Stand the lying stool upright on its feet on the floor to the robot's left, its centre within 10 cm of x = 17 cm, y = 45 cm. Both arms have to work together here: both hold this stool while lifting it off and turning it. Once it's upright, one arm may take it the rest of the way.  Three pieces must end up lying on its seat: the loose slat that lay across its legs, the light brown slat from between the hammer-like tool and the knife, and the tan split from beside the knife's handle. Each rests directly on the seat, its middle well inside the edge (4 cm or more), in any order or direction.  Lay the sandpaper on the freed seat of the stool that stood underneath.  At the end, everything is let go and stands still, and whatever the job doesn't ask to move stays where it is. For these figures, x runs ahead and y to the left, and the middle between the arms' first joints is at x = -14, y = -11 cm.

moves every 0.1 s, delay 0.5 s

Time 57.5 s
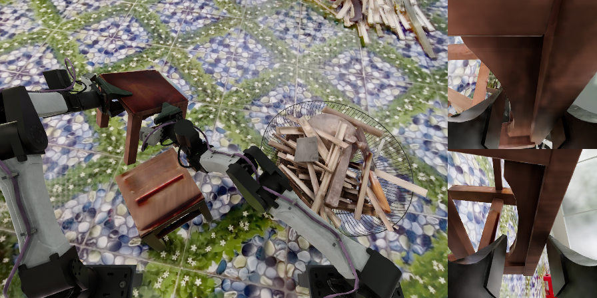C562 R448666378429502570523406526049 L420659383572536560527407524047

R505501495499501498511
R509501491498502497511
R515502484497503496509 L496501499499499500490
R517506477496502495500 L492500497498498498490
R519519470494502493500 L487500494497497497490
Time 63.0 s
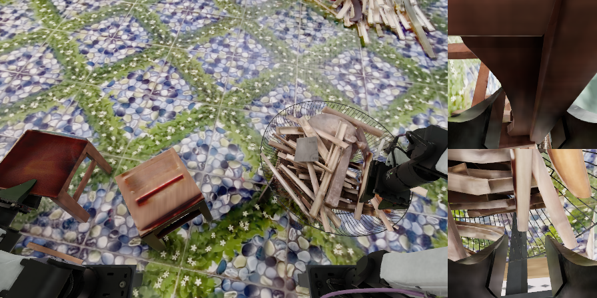C562 R606661295503600508592500462046 L349686313518503598508400502047

R499501499 L507510502498500496490
R500501498 L506510502498500496490
R500501499 L506509502498499497490
L504508502498499497490
L502507503498498497490
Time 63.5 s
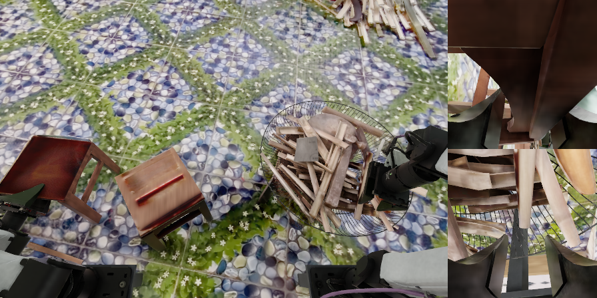C562 R605661294502600507592501462046 L353689312520503598501400503048

L499506503497497497490
L498505504497497497490
L497504504497496497490
L495503504497496497490
L494503504497495497490
L494503504497495498490
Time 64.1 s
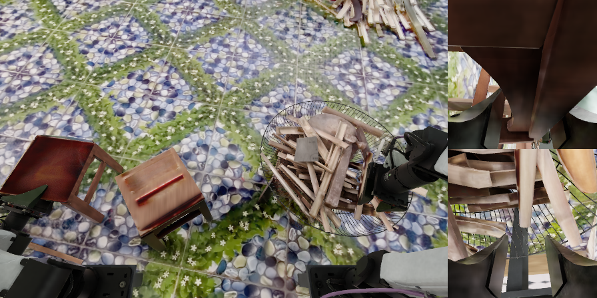C562 R605661294502600507593501462046 L355690311523502597500400502048

L493502503497495498490
L493502503497495498490
R499513500 L493502502497495498540
R497526499 L493502500497495498540
R498533500 L491501500497495498529
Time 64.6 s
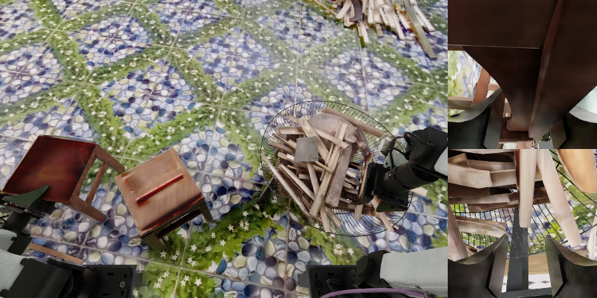C562 R605661294502600507593501462046 L356691311524502597500400502048

R500533504 L488500497497494498500
R504525510503501498500 L485498494498493498500
R505519512504501497500 L484497492498492498500
R505512511504501497500 L481496485498489499500
R503507508503501498500 L480496479497487500500
R503503506502501498495 L477496471497484501500
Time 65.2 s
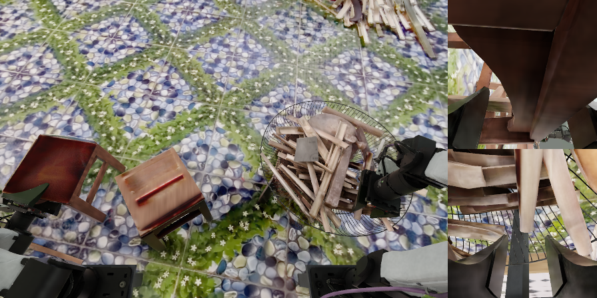C562 R603669290500600502593501462046 L358692312525503597500400503087

R502502505502501499495 L471494466497482502500
R501502503501501499460 L465491462497479504500
R501502503501501499460 L463489460497478505500
R501502502500501499475 L460492459494475506500
R500502501500501500483 L456496458490472508500
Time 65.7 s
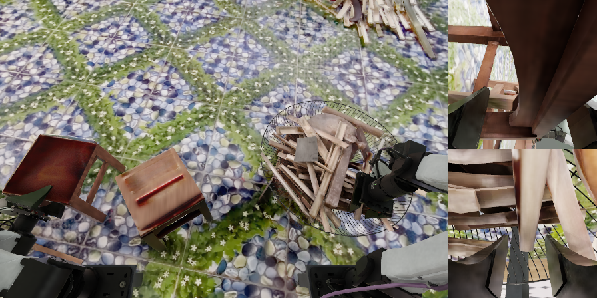C562 R604674292502600506593501463044 L362694308522503597496400504087

R500501500500501500483 L453505460483470511491
R500500500500500500483 L452513462478469511491
L452524464471472512485
L453531464465474512490
R500499500 L454537464460478512485
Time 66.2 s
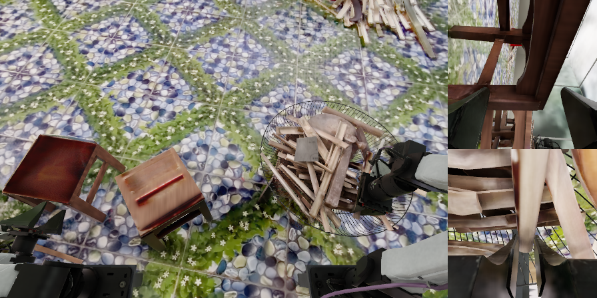C562 R604674293502600506593501462018 L359695294502505600493400506087

R500497500 L455540462456481512490
R500497500 L457543460453486511485
R501497501 L459544459452489510491
R501497502 L462542461451494509486
R501497502 L463540461451497508491
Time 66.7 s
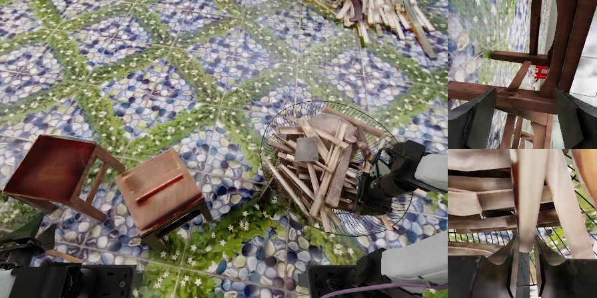C562 R604674293502600507593501462018 L353704285477531592500405532066

R501497501 L459535460451499509491
R501497501 L457531459451500510500
R501497501 L460526459452501510500
R501497501 L464522459454502510500
R501497501 L470518460459500509500
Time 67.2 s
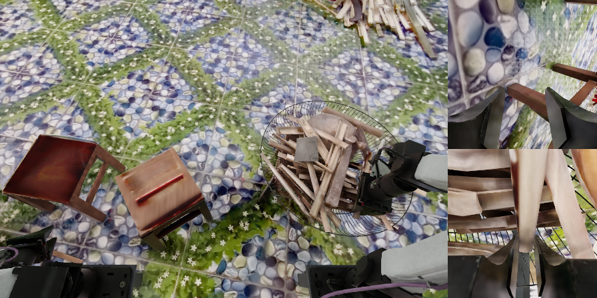C562 R604674293502600507593501462018 L350722278472569566508433574043

R501498501 L476516461463499507500
R501498501 L482511464472495505500
R501498501 L485504468480492504500
R501498501 L483499472487490504500
R501498501 L481496475491490505500
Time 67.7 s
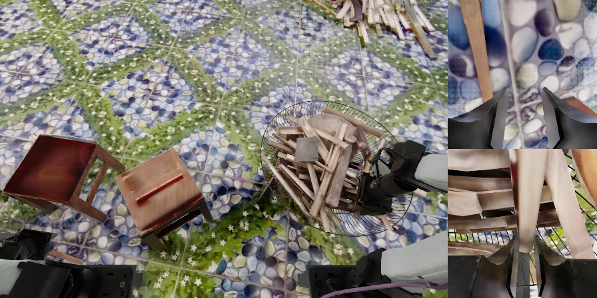C562 R604674293502600507593501462018 L342733274470590532528476593040

R501498501 L480496478492490505500
L480496480493490505500
L481496483494491505500
L485496486496492504500
L490496489497493502500
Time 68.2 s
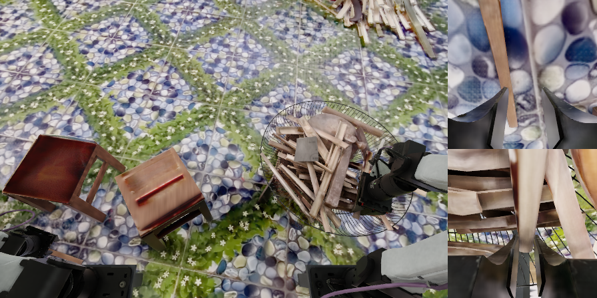C562 R604674293502600507593501462018 L343737270470594518534493594040

L494497494498495502500
L495497500
L496497502
L497497503
L497497503
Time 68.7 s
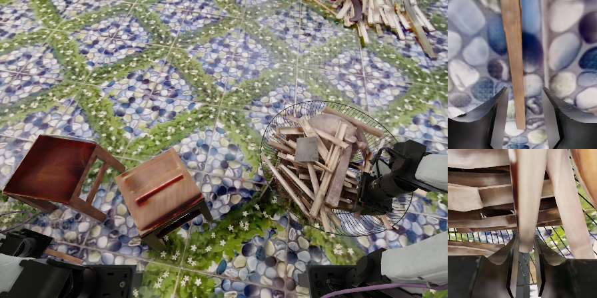C562 R604674293502600507593501462018 L340737265467594510528500596040

L497497503
L497497503
L497497502
L497498502
L497498502
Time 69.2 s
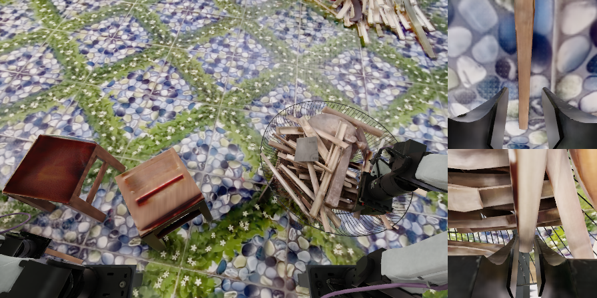C562 R604674293502600507593501462018 L339737264466594508525501597040

L497498502
L497498501
L497498501
L498498501
L498498502
L499499501
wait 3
L500503500
L500506499
L500508499
L502511499
L506515498
L510517497
L514521496500500496500
L518524495499500495500
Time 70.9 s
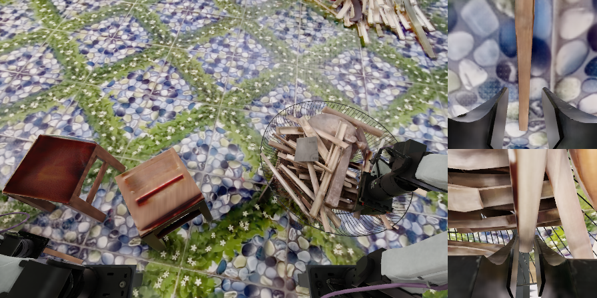C562 R604674293502600507593501462018 L337736265464593508525501597040

L520525494499501495500
L521526494499501495500
L520526494499501495500
L519525494499501496500
L518524495499501496500
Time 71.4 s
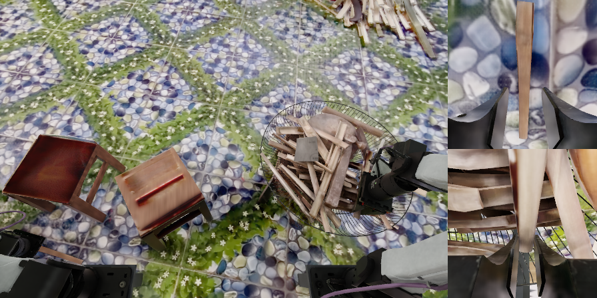C562 R604674293502600507593501462018 L333736266462592509525501597040

L519524495499501496500
L517525495500501496500
L518525495499501496500
L519525495499501496500
L519525494500501496500
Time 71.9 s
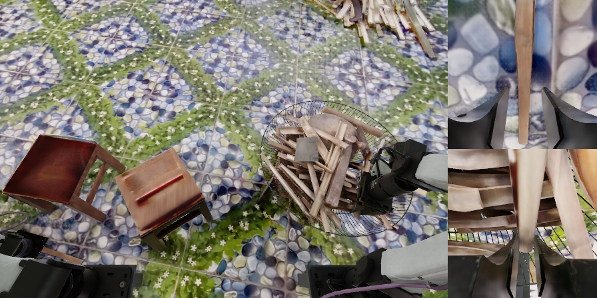C562 R604674293502600507593501462018 L334740266463592509525501597040

L519526494500501496500
L519526495500501496500
L518525495500501497500
L518524495500501497500
L518524495500501497500
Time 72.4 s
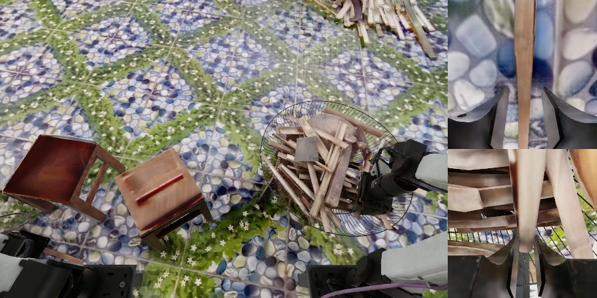C562 R604674293502600507593501462018 L334743266463592509525501597040

L500500500500500500500
hold
L501500500
hold
L502501499500500500461
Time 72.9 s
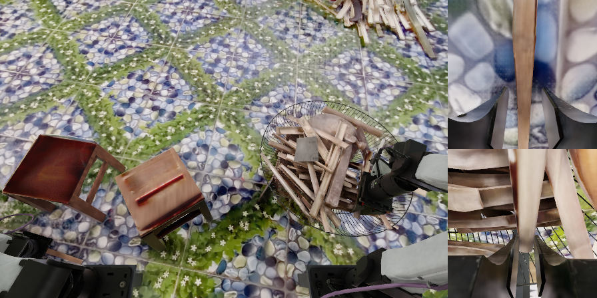C562 R604674293502600507593501462018 L334745266463593509525501597040

L501500499500500500461
L502500499500500500480
L502501499500500500484
L502501499500500500484
L502500499500500500484
L502493500
L501485500
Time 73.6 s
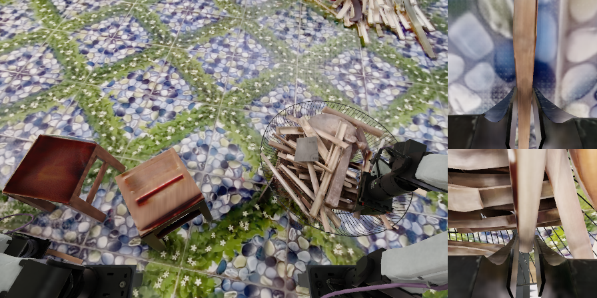C562 R604674293502600507593501462018 L334745266463593509525501597017

L500474500
L496465501
L497474501
L500487500
L506500498
L512505497499500496490
L512505497499500496490
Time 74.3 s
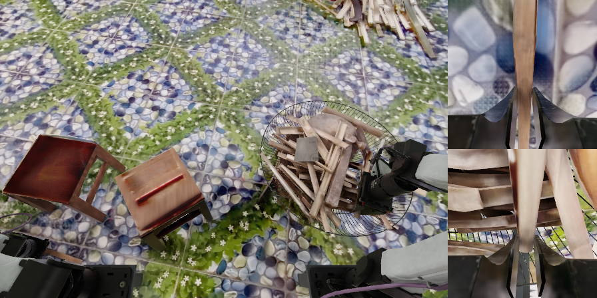C562 R604674293502600507593501462018 L334739266463592509525501597017

L510505497499500496490
L507504498
L505503499
L503503499
L502502499
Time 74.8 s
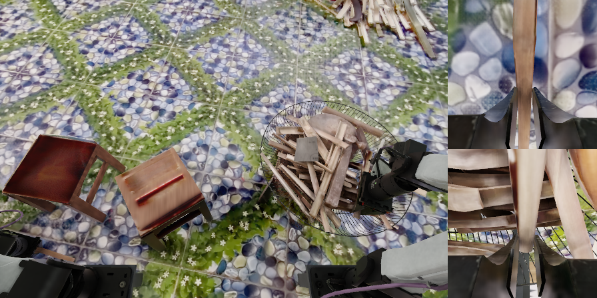C562 R604674293502600507593501462018 L332735266461592509525501597017

L501502500
L501502500
L501502500
L501502500
L501502500
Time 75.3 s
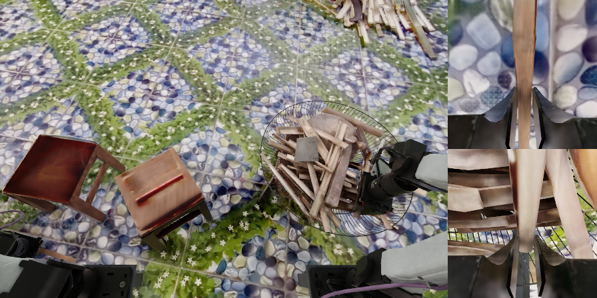C562 R604674293502600507593501462018 L334735266464593508525501597017

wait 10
L498499500
R500494500 L498494500
R500488500 L498488500
R500479500 L498479500
R499473499 L499470500
R497468496 L496449506502503502490
R496466492496500502490 L489430513504507505490
R489468495494493503490 L488414522506513507490
R483470498493486503490 L491408528508517508490
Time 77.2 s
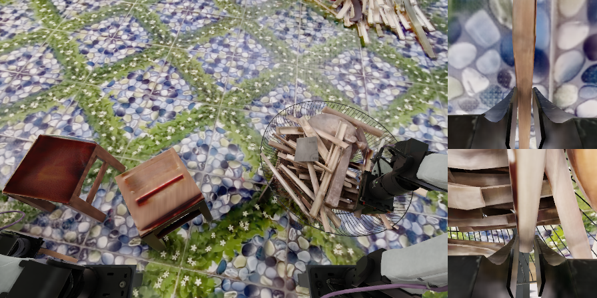C562 R605671294503600509593500462018 L335736265465593508525501597017

R473474504492475503490 L500409535508523507490
R467477508491468503490 L510413539508527506490
R462479513491463504490 L518420545507531505490
R459482516491461504490 L525424549506533504490
R455489518489460505490 L533436557503538502490
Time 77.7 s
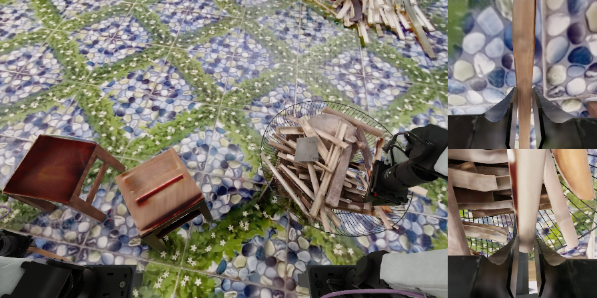C562 R605658297504599511594500466018 L334713268462592513531499595017

R452495518488460505490 L541446563501541500490
R450498519488460504490 L548461567498543497490
R449499521490460504490 L547468570496543496490
R447500523491459503490 L544473571496543497490
R447503524492459502490 L544477570495542498490
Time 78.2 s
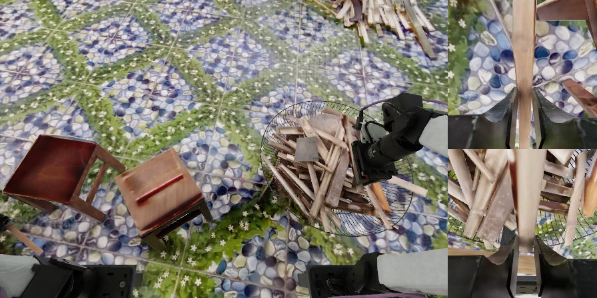C562 R591647308499600509599500512018 L336682285461586533562498578017

R447506524492459501490 L545488562494541499490
R448508523493459500490 L547501554492540498490
R449511522494459499490 L543513541491535498490
R450513521495458499490 L537516533492531499490
R452516521496458498490 L523518518495521499490
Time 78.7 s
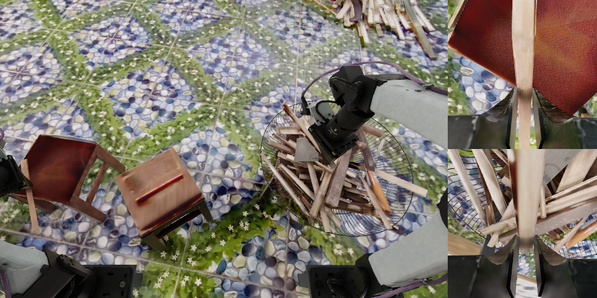C562 R570644323494600504579502561018 L352671315484588544594500535017

R455519521496458497490 L512519507498512499490
R459522519497459496490 L505519501499506499490
R462524517497459495490 L502517501501503499490
R468528514497461494490 L501513503502503500490
R472530513497463493490 L499509506504502501490
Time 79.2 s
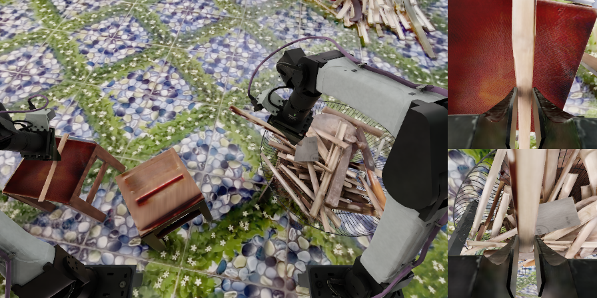C562 R547643337493600504538499593018 L366675334501592539600502492017

R480535508496469493490 L499505506504502501490
R487537505495474493490 L499503506504502501490
R495532500494483494490 L499503506504502501521
R500524498495490495490 L499502506504502501521
R503518495495494495490 L499501506504502501518
